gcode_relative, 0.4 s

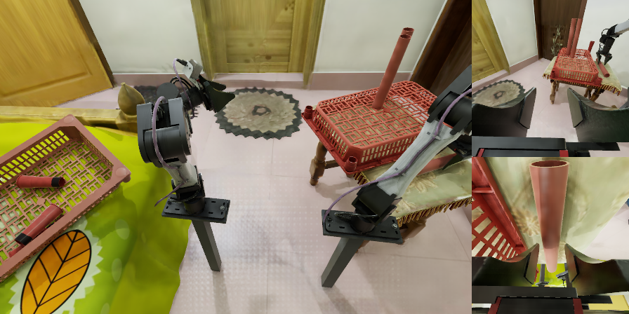R 252 -528 46, -1 2 -100, -90 -43 0, 51. L 290 180 264, 60 -78 17, -79 -61 2, 61. Camera -406 2 720, 66 16 -73, 16 -98 -7

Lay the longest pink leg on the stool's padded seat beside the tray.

T1 G91 G1 X0.4 Y-0.8 Z31.8 A-0.4 B-0.3 C0.1 S52.0
T2 G91 G1 X0.0 Y0.0 Z0.0 A0.0 B0.0 C0.0 S61.9
